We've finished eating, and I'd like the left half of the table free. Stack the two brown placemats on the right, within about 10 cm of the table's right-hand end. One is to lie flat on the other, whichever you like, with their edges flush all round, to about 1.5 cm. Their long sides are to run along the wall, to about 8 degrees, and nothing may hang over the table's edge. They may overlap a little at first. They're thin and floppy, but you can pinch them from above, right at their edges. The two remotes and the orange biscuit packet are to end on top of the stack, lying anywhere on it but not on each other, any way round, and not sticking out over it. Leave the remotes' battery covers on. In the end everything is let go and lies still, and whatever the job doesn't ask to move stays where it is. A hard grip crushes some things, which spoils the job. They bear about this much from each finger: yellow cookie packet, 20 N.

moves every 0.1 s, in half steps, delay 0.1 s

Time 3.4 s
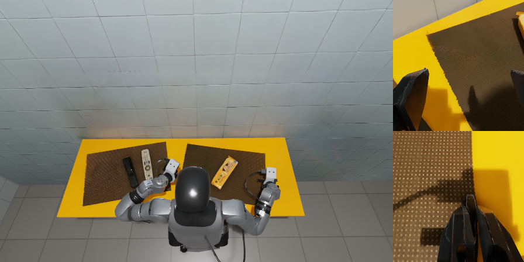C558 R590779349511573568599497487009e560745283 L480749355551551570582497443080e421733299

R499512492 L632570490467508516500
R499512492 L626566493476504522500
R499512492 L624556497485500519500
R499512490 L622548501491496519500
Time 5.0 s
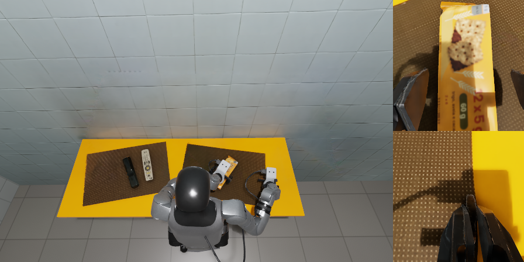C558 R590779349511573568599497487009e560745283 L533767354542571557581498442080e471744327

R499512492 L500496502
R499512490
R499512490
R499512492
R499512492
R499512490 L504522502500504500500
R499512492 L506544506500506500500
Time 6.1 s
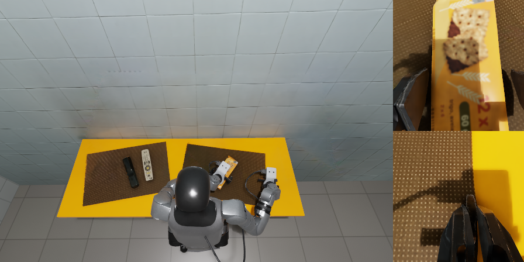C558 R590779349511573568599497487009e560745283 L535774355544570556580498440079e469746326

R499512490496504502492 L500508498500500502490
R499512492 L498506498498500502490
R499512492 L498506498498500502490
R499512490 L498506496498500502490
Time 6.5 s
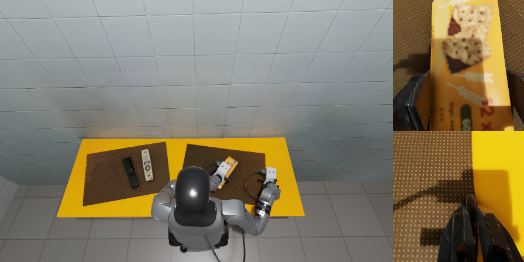C558 R590779349511573568599497487009e560746283 L535775355544570557580498440066e469746326

R499512490 L498506498498500502490
R499512492 L500504498500500502490
R499512492 L500504498500500500490
R499512490494502502492 L498504498500500500490
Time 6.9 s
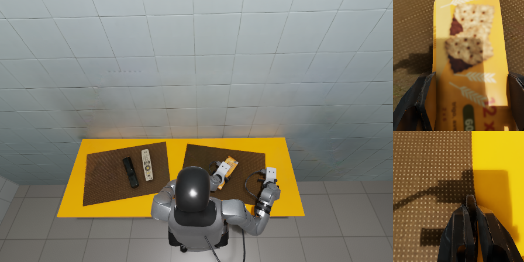C558 R590779349511573568599497487009e560746283 L535776355544570557580498440058e470746326

R499512492 L498504498500500502495
R499512492 L498504498500502502495
R499512492 L498504498500500502495
R499510492 L498504498500500502505
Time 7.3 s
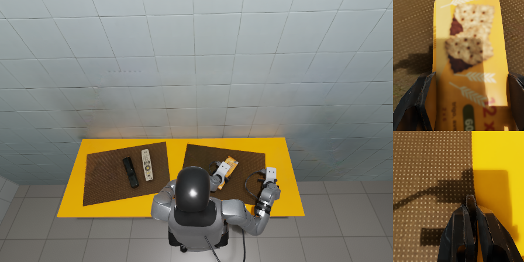C558 R590779349511573568599497487009e560746283 L535776355544569557580498440058e470746326

R499512492
R499512492
R499510492
R499512492
R499512492
R499510492
R499512492
R499512492
R499510492
R499512492
R499512492
R499510492496502502505 L500466502
R499512492 L498432504
R499512492 L453418510500492496500
R499512492 L415414514503484488500
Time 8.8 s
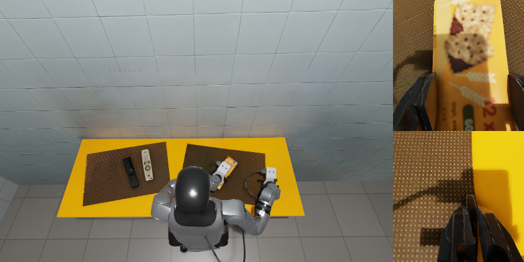C558 R590779349511573568599497487009e560745283 L532772355540572556580502440058e468745326

R508498495496500502500 L377436515505478490500
R516482501496498502500 L373442512507480487500
R531478510496494500500 L367452512507478487500
R538474523500490500500 L365454512509478487500
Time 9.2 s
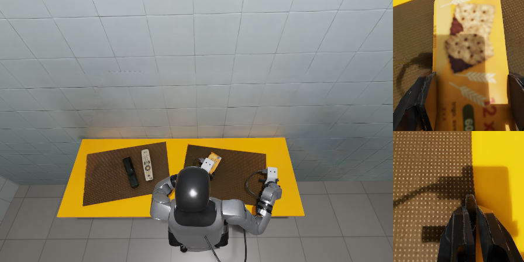C558 R592778348511575565599496488009e562744284 L509766357533572561587502451058e452747323

R549480534504484500500 L365454514509476487500
R551492536504482502500 L363454516511476487500
R555498532502484502500 L367454516509472489500
R558498528502488500500 L361452520509466491500
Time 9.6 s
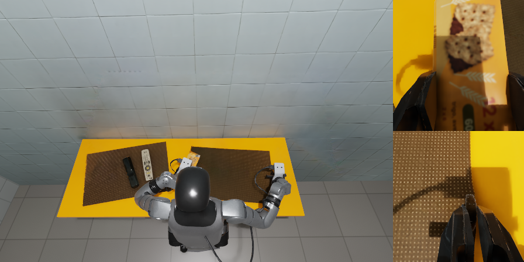C558 R601775354506575566600496496009e569738290 L481764357524572566593502464058e432742312

R559500516502494496500 L363452520509464491500
R559500510 L357454521510462493500
R536500503500498498516 L356450527514460495500
R518498501500498498516 L352448529516460497500
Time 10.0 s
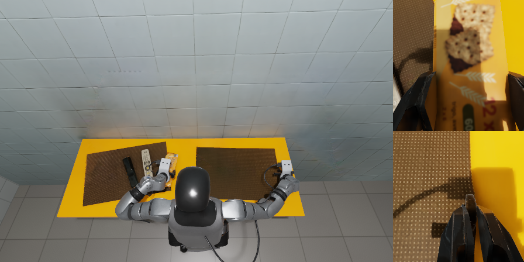C558 R611776357505574567600495498011e572733298 L455763355509575566599501485058e419731296

R502496500500496498510 L344452530516460499500
R501490508 L336454528516460503500
R490458507 L333462523516460503500
R480428505 L331466517514460503500
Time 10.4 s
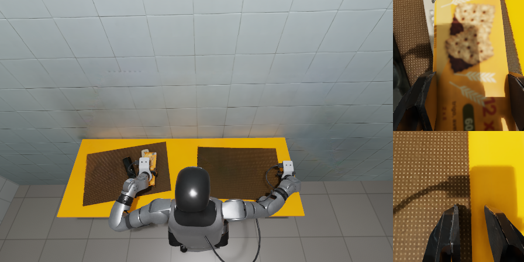C558 R612776356505576565600495498024e572732299 L430761355496575566600499507058e417726285

R425428512506496502500 L328472511512462503500
R375444521508496505500 L328476507512462503500
R343464520507496508500 L328478505512462505500
R343462520506496506500 L328478503512462505500
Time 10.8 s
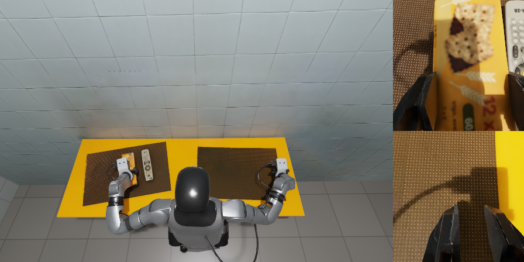C558 R598769356503576565600496501024e570735292 L402762354482575564596498529058e417724283

R342472512504498506505 L350496505513468507500
R340482508500496504505 L378522505511474507500
R340484508500496502500 L426552504508484505500
R336488506498496502500 L459562509507494508500
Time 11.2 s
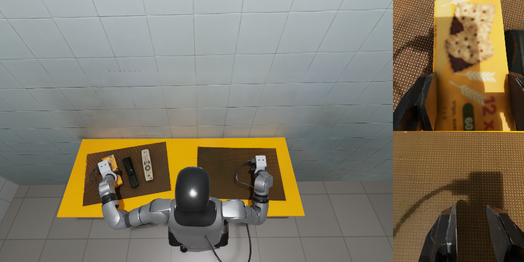C558 R572765359502574567600497500028e563743294 L380767353471574561589497546058e416724287

R314488506499494510500 L479548512507500510500
R294482505501496514500 L483528511507500510500
R279486500499494516500e456520551 L485502509507500510500
R297494497495498512500e448516556 L490498505504500506500
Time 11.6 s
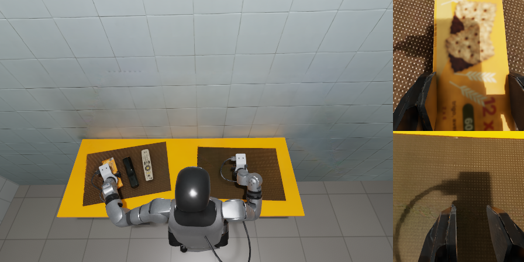C558 R547764362502574568600496500028e559746300 L378777354469572563589497546058e417729290

R317506496493500509505 L492496503502498504517
R328512501494500506505 L492496501502498502517
R340518502494500504500 L492492503502498502510
R340530500493498509500 L488486503
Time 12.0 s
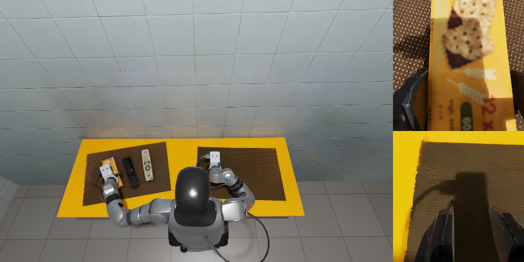C558 R515762364499573568600500502032e552744314 L378778354470572563589497546073e417729290

R341538498489494511500 L490454503
R346534506491490511500 L494422500
R351524519497488510500 L527396484504508500506
R351520525499490510500 L554386468508516497506
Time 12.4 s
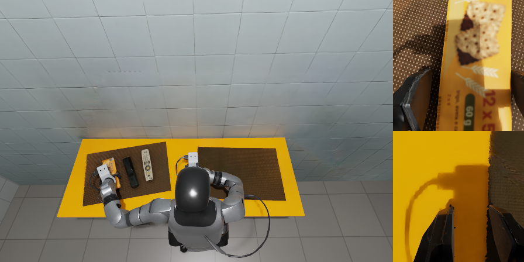C558 R486768364491577563600506508033e536738327 L376773350467573559588501548075e417726287

R355518525501488512500 L562398471510520497500e507474431
R368518528501490510500 L555408490514518499500e510488451
R404514525500494506500 L532438502512512501500
R425508516498494506500e424470482 L514466503506506500500
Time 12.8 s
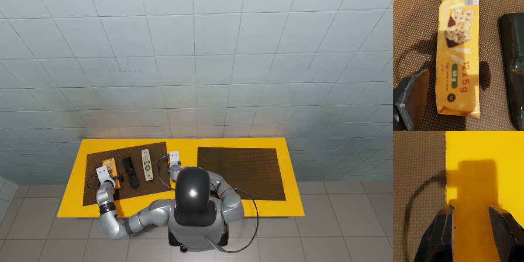C558 R461771367480577561598513516033e517735328 L385759343472573562591500541079e417721277

R465502513e461486487 L505482510506502500500
R482498505 L503486510506502500500
R488490503 L503488510506502500500
R486486499504496504500 L503488508506502500500
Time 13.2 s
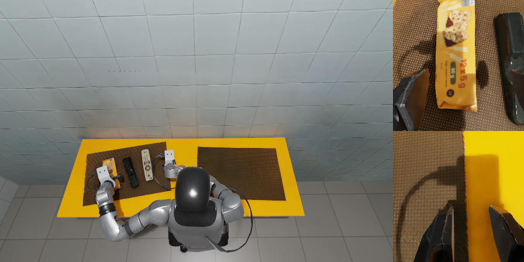C558 R456774369480578560598514515033e509732326 L385758342473573562592500540079e418720275

R486488497 L503490508
R484486497504496504500 L502492506
R488490497
R492492499
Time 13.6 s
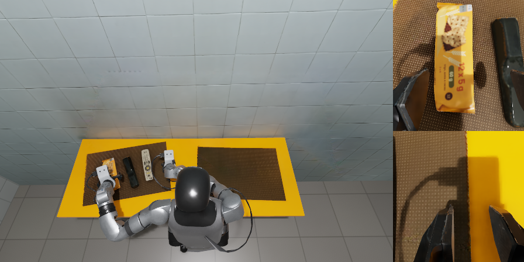C558 R455773369479577560598514516033e509732326 L386756343473572564592499539079e418720275

R494496498
R496498498
hold
hold
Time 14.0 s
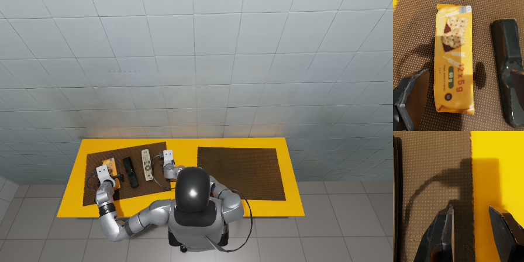C558 R454772369478576561597515517033e509732326 L386756344473572565592499539079e418720275

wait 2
R498516502494500502500
R496532502490498507500
R496538500492500507500
R498536498494500504500
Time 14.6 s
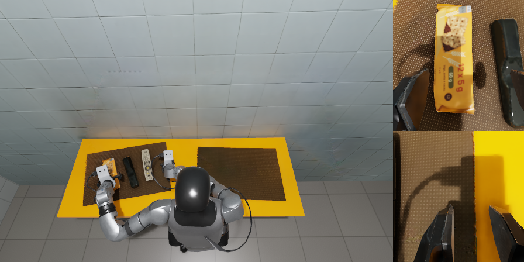C558 R454775369476577559597517518033e508732326 L386756344473572565592499539079e418720275

R500524498
R504514500
R504510498498500498468
R504508498498500498468
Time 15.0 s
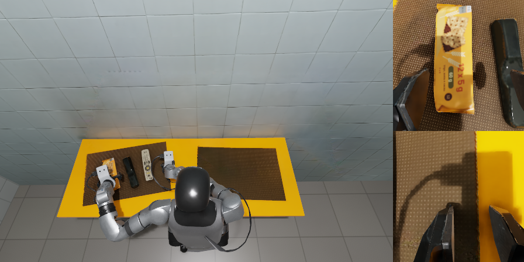C558 R453778369474577558597519517026e507732325 L386756344473572565592499539079e418720275

R504508498498502498481
R500504496498500500491
R500504496498500500491
R500504496498500500491
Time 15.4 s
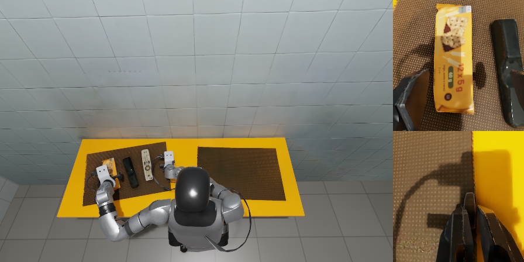C558 R454778369476577558597518517010e507732325 L386756344473572565592499539079e418720275

R500504496
R500504498
R500504498
R500504498
R500504498
R500504498
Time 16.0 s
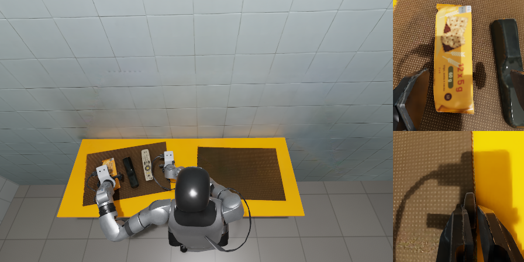C558 R454778369476577559597518516010e507732325 L386756344473572565592499539079e418720275

R500504498
R500504498
R500504498
R500504498
R500504498
R500504498
R500504498
R519484493500502500491
R537466489500506500491
R549452482500506500491
R553446486502508502491
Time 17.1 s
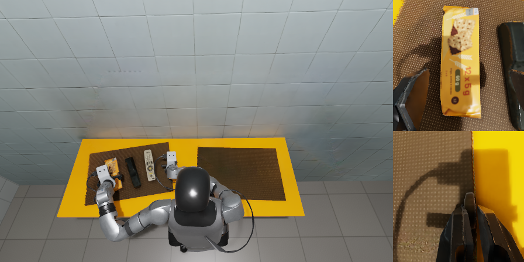C558 R459777368479579558598516514010e513735326 L386756344473572565592499539079e418720275

R561458485502508506491
R567470485502510506491
R575478488502510506490
R575478488504510506490
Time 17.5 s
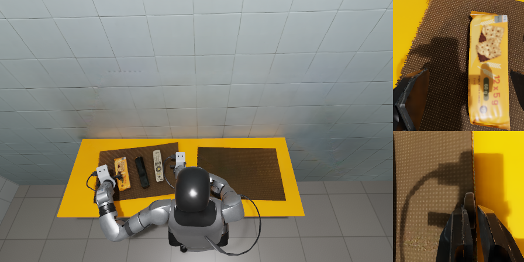C558 R472774365482579559598516508011e525741325 L386756344473572565592499539079e418720275

R577480490504510506490e562528471
R578480492502512506490e560524465
R582478496504512506490
R588478499506514504490
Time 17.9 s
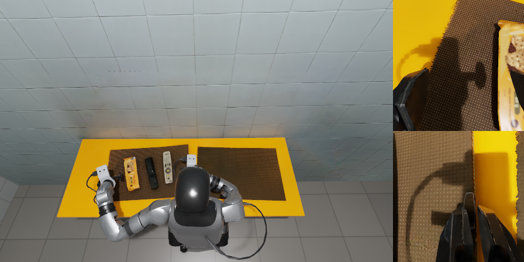C558 R486773362483579559598518504010e537745320 L386756344473572565592499539079e418720275

R588482497504512502491
R586484498504510500491
R582486500504506496492
R576488502504504494492
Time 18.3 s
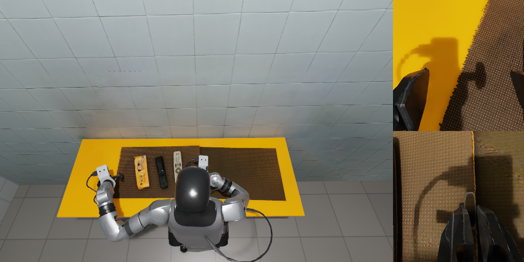C558 R501772360486578561598518499009e548746315 L386756344473572565592499539079e418720275

R546488505502504496492e527494484
R524492504e507502491
R511492507
R511492507
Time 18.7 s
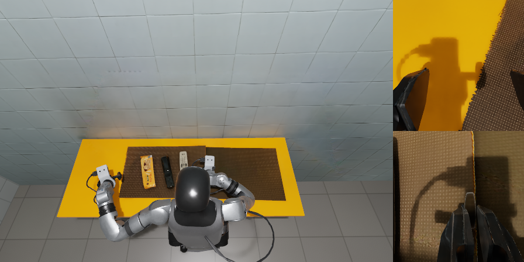C558 R507772360489579561599515498009e553745312 L386756344473572565592499539079e418720275

R511494507
R509494507
R508494505
R506496506
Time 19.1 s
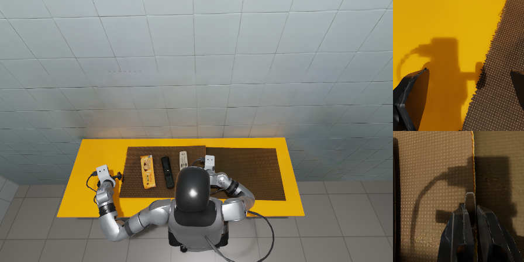C558 R507771360488579561599516498009e553745312 L386756344473572565592499539079e418720275

R506498504
R506500504
R506500502
R504500502
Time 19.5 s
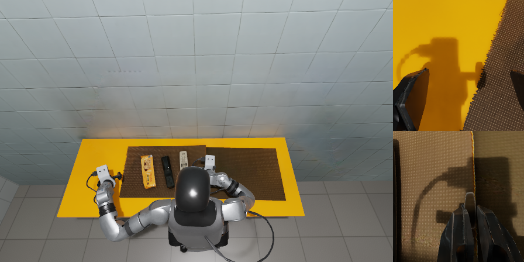C558 R508771360489578561599516498009e553745312 L386756344473572565592499539079e418720275

hold
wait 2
R514514499502500498492
R526526500
R558524498500498494492
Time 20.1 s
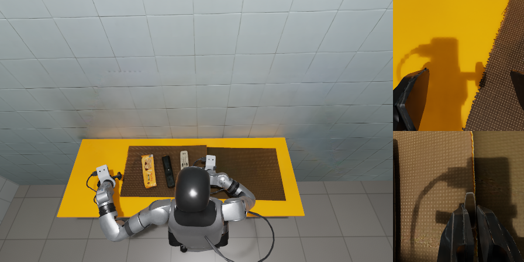C558 R510772360490578562599516497009e555744311 L386756344473572565592499539079e418720275

R576512496499498492492
R600504493499498490492
R602500490498496494492
R612498492497496492492
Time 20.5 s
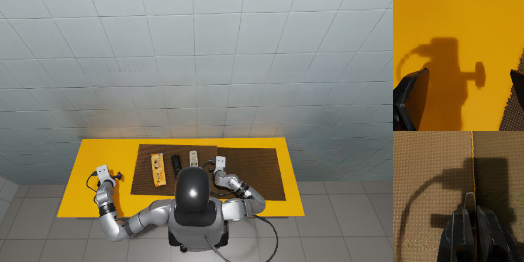C558 R526775360496578562599509495009e565739305 L386756344473572565592499539079e418720275

R614498493497496492492e548448446
R612498494498496494492e536452447
R618498495499498492492
R628496500501500488492
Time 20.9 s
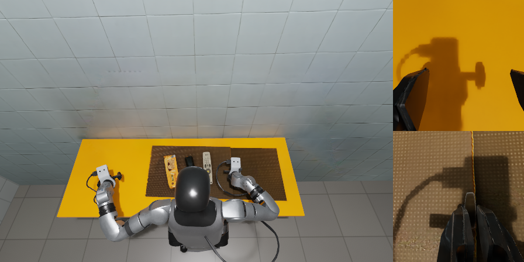C558 R546775358498579561600505497009e574729296 L386756344473572565592499539079e418720275

R628496500501500488492
R628496500499500490492
R634496500499502488492
R634498500501502488492
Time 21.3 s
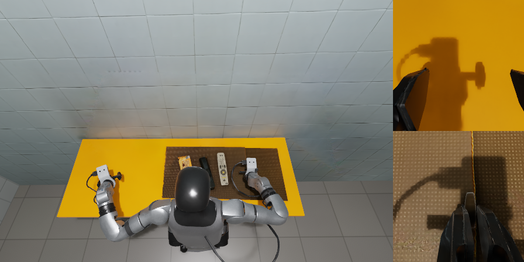C558 R568775358503579561600498498009e578720290 L386756344473572565592499539079e418720275

R638498498501502488492e502488496
R640498494499504486492
R642496491499504486492
R616498491497504488492
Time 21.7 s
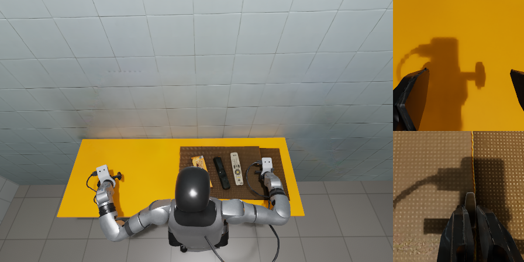C558 R589775358507578562600493498009e578717290 L386756344473572565592499539079e418720275

R595500489497504490492
R557502488496504494492
R533506485496504496492
R515504487
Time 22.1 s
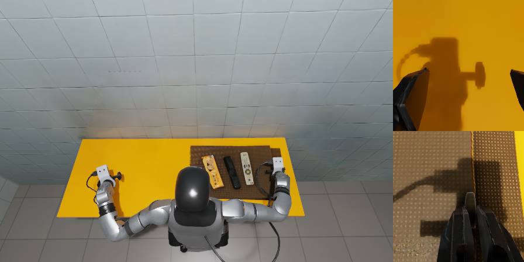C558 R602775358511578562599488498009e578718293 L386756344473572565592499539079e418720275

R511502489
R511502489
R509502489
R509502491
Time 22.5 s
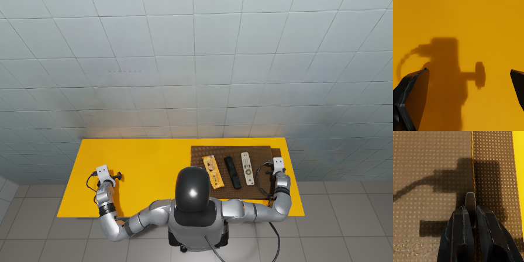C558 R602775358511578562599487498009e578718293 L386756344473572565592499539079e418720275

R508500493
R504500496
hold
hold
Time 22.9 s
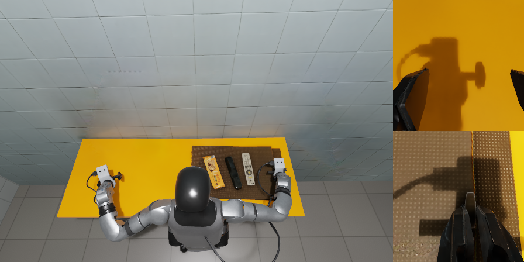C558 R603775357512578561599487497009e578718293 L386756344473572565592499539079e418720275

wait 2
R518500499500500498492
R538500497500500494492
R558500498499500490492
R566502495499500488492
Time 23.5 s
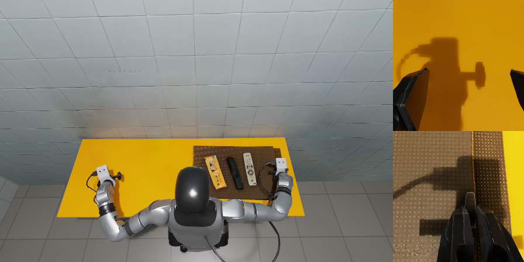C558 R607774357513578561599486496009e578718295 L386756344473572565592499539079e418720275

R566504493499498488492
R564504491497498488492
R541504491497498490492
R521504490495500492492
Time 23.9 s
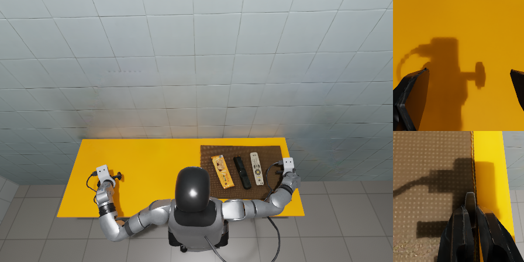C558 R617774358517577562598481496009e577721301 L386756344473572565592499539079e418720275

R503506492
R498504496
hold
hold
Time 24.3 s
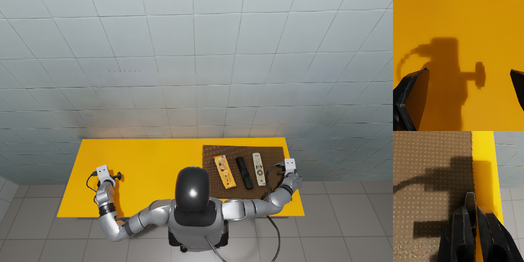C558 R619775356520577561598478495009e576721302 L386756344473572565592499539079e418720275

hold
hold
hold
hold
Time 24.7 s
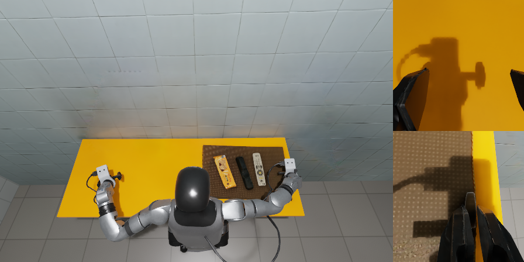C558 R619775356520577560597478496009e576721301 L386756344473572565592499539079e418720275

hold
hold
hold
hold
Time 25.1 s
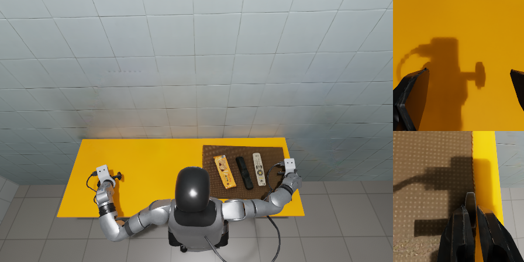C558 R619775356520577560597478496009e576721302 L386756344473572565592499539079e418720275

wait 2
R500502504500498500492
R501502510500496502492
R503502510
R500502506
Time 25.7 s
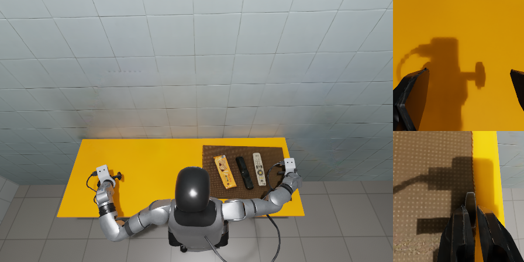C558 R619775357518578560598479497009e576721303 L386756344473572565592499539079e418720275

hold
R498500504
hold
hold
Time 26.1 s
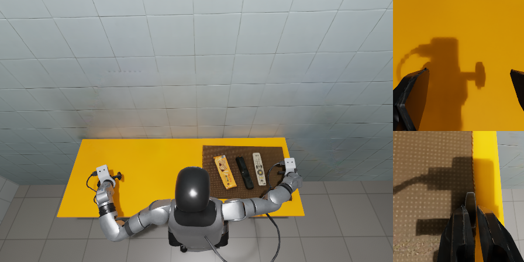C558 R619775357518578561598479498009e575722304 L386756344473572565592499539079e418720275

R496500502
R496500502
hold
hold
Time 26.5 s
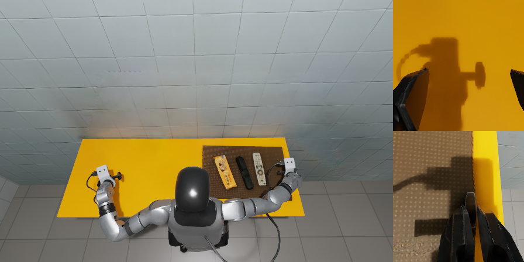C558 R619775357519578560598478498009e575722304 L386756344473572565592499539079e418720275

hold
hold
hold
hold
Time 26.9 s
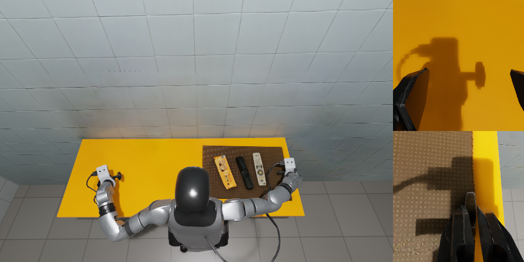C558 R619775357518578560598479498009e575722304 L386756344473572565592499539079e418720275

R500500502502500500516
R500500500500500500516
R500500502500500498512
hold
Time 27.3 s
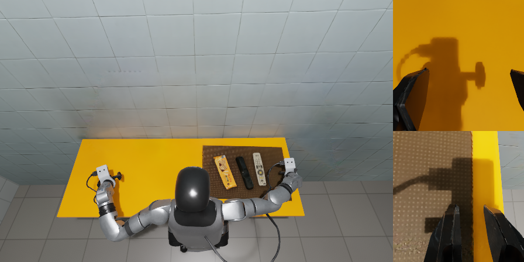C558 R619775357518578561598479498023e575722304 L386756344473572565592499539079e418720275

hold
hold
hold
R500472496502500502506
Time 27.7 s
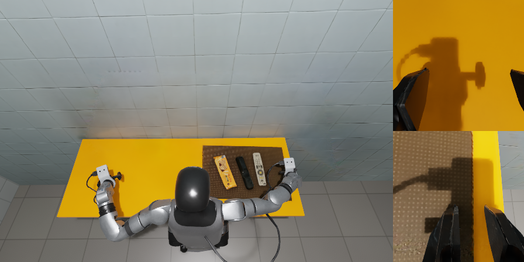C558 R619775357518578560598478498024e576721303 L386756344473572565592499539079e418720275

R498444494502498504506
R477428484507496519540
R456432477515492535540
R452444478517492537538
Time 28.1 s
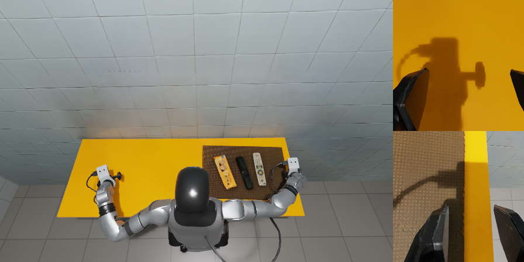C558 R619767352515578560598483499051e578715298 L386756344473572565592499539079e418720275

R459448493518494531519
R475460508515496517508
R487478509511498509500
R497488508506500502500
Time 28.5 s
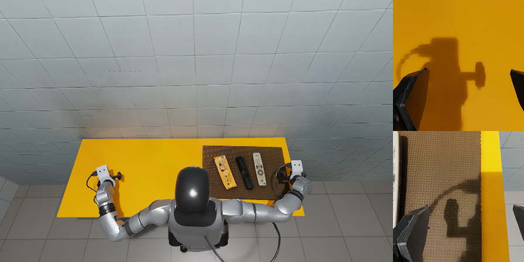C558 R613760349501576565600498501079e579709291 L386756344473572565592499539079e418720275

R500494504
R502496502
R502496504
R502496502
